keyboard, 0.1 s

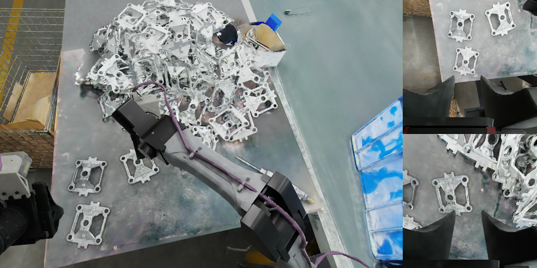R -142 651 279, -27 84 47, 94 12 32, 46. L -312 514 79, -6 78 62, 100 0 9, 46. Camera 763, 0 90 44, 100 0 0

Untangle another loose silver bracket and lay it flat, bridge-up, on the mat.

R> d8 r2 w1 e1 j1
